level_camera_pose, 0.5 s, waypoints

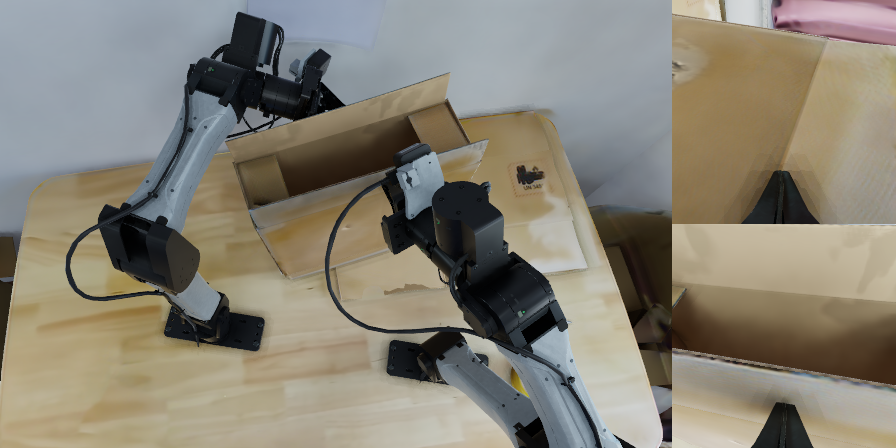R 74 584 283, -45 45 77, 87 1 50, 0. L 22 613 421, 95 28 -13, 29 -95 10, 0. Camera 970, 0 93 36, 100 0 0
R518646321455545577587501550000 L506653355595528487529405510000

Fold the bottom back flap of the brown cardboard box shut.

R516652330453543577586500552000 L506656355595527484529405515000
